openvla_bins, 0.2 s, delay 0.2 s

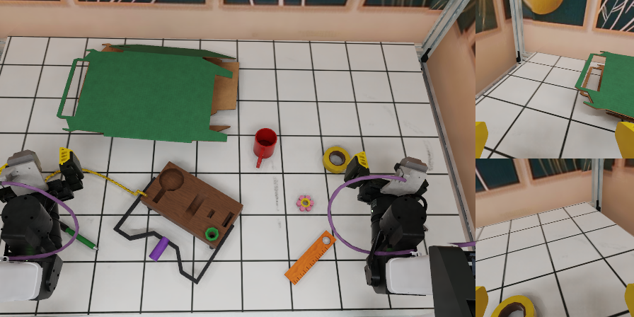R 301 11 836, 17 -80 57, 96 26 7, 93. L -388 4 790, -32 -80 52, 95 -28 14, 93. Camera 859, 5 -44 -90

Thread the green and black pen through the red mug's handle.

108 122 132 112 126 115 183 129 133 128 114 135 119 91
